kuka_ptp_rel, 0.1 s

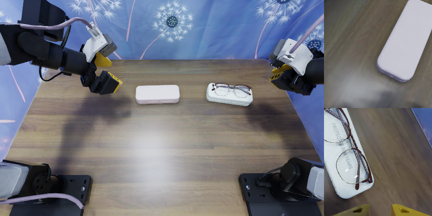R joints -13 61 46 -43 -22 -71, 275 -309 163, 57 26 -78, 78 -49 40, 14. L joints -10 81 51 -29 36 40, 306 156 140, 31 -65 -70, -88 -48 5, 90. Camera -14 12 498, 48 -1 -87, -1 -100 0

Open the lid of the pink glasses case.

R: PTP_REL {A1 0.51, A2 0.51, A3 -1.01, A4 1.55, A5 -0.47, A6 -2.10}
R: GRIP(13.1)
L: PTP_REL {A1 -0.74, A2 2.05, A3 -0.03, A4 2.16, A5 1.13, A6 1.74}
L: GRIP(89.4)
